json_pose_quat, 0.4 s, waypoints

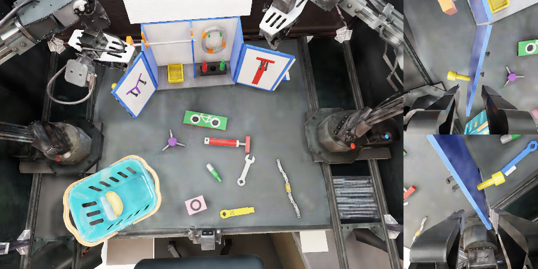R 215 -209 275, -6 -6 -100, 72 -70 0, 27. L 158 226 269, -3 2 -100, -36 -93 0, 27. Camera -182 14 814, 25 -1 -97, -5 -100 -1
{"right": {"position": [0.215, -0.209, 0.275], "rotation": [0.018, 0.920, 0.389, -0.039], "gripper": 0.027}, "left": {"position": [0.158, 0.226, 0.269], "rotation": [0.005, -0.983, 0.184, 0.015], "gripper": 0.027}}

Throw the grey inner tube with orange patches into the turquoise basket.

{"right": {"position": [0.215, -0.210, 0.275], "rotation": [0.016, 0.919, 0.392, -0.038], "gripper": 0.028}, "left": {"position": [0.159, 0.224, 0.274], "rotation": [-0.002, -0.983, 0.181, 0.012]}}
